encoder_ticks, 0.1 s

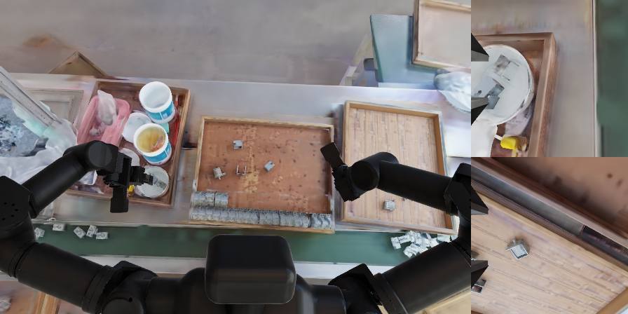R joints 53 -124 -30 -120 -126 42 -58, 382 -362 177, 30 -41 -86, 37 -78 50, 47. L joints 66 108 42 -98 -49 -48 -23, 365 354 119, 10 -20 -98, -1 98 -20, 38. Camera 47 19 1227, 36 2 -93, 5 -100 0
2657,637,1707,684,610,2521,1384,47,2800,3282,2528,930,1492,1506,1789,38

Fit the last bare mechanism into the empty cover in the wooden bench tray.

2653,648,1689,650,583,2478,1359,47,2800,3282,2528,930,1492,1506,1789,38
